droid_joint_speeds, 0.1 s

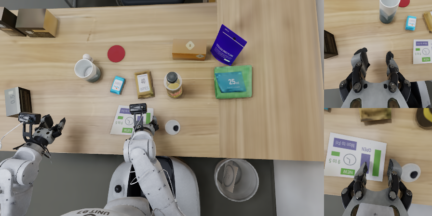R joints -89 -98 63 -101 -105 20 68, 377 -39 29, 50 5 -86, 10 -99 0, 60. L joints 115 -64 -100 -126 61 2 -44, 371 332 140, 76 -7 -65, -9 -100 0, 49. Camera 305 -200 936, 14 10 -98, 1 -99 -10

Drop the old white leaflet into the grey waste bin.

[-0.02, 0.00, 0.00, 0.07, 0.03, 0.02, -0.10, 0.51, 0.00, 0.00, 0.00, 0.00, 0.00, 0.00, 0.00, 0.58]
